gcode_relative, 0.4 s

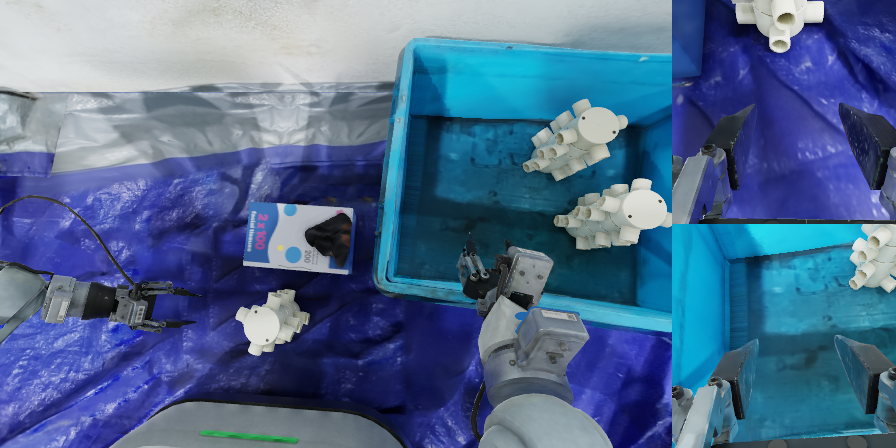R 352 -373 248, 69 -10 -72, -16 -99 -1, 53. L 217 176 94, -13 -73 -67, -98 17 0, 53. Camera 305 -199 791, 13 11 -99, 2 -99 -11

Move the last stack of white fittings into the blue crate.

T1 G91 G1 X-88.1 Y69.2 Z29.2 A-0.5 B-0.7 C25.6 S52.8
T2 G91 G1 X0.0 Y0.2 Z0.0 A0.0 B0.0 C0.0 S53.2
